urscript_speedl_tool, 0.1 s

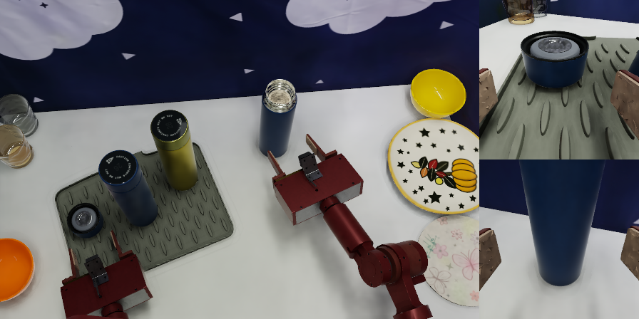R 100 862 424, -41 27 87, 91 -1 42, 74. L -277 924 247, -40 31 86, 90 0 43, 74. Camera 962, 0 91 42, 100 0 0

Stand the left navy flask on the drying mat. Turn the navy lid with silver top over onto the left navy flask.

speedl(in_tool([0.013, 0.008, 0.046, 0.00, 0.00, 0.00]), a=5) # right
rq_move(0) # right
speedl(in_tool([0.003, -0.001, 0.039, 0.00, 0.00, 0.00]), a=5) # left
rq_move(0) # left
